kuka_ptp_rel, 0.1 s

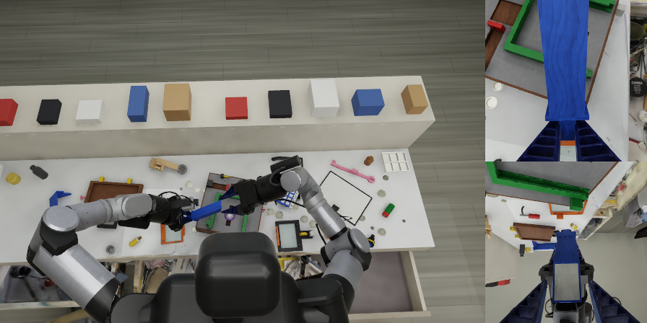R joints -42 -36 27 -89 -98 73 24, 357 21 205, -10 81 -58, -99 -12 0, 46. L joints -91 74 -116 -106 -41 -20 -15, 343 142 117, 7 -58 -81, -99 -12 1, 16. Camera -1 -26 1341, 42 -2 -91, -4 -100 1

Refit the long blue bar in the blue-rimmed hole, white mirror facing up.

R: PTP_REL {A1 -0.10, A2 0.57, A3 0.40, A4 0.30, A5 0.46, A6 -0.36, A7 0.01}
R: GRIP(47.4)
L: GRIP(0.0)
